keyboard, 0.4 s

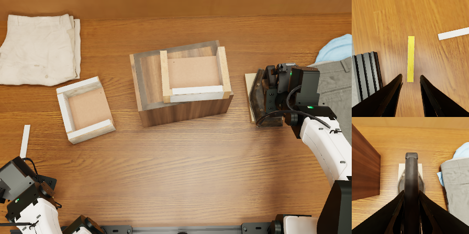R 282 789 367, -2 79 62, 100 -1 5, 26. L -394 849 82, -44 89 9, 21 0 98, 37. Camera 907, -1 94 35, 100 1 0

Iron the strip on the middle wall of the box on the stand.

R> r6 w2 z28 L> x1
